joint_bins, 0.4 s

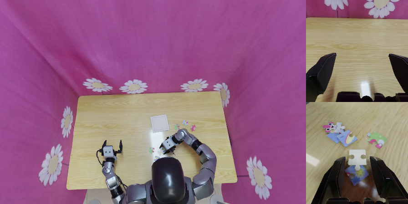R joints -54 -33 53 27 15 -15 75, 207 -8 25, -39 69 -62, 88 48 -2, 36. L joints 7 23 33 -26 -25 32 -27, 271 278 99, 94 -9 -31, -9 -100 2, 82. Camera 53 55 1151, 39 -3 -92, -9 -100 -1

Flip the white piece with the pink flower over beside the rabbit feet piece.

128 135 129 148 125 113 128 111 128 128 128 128 128 128 128 255
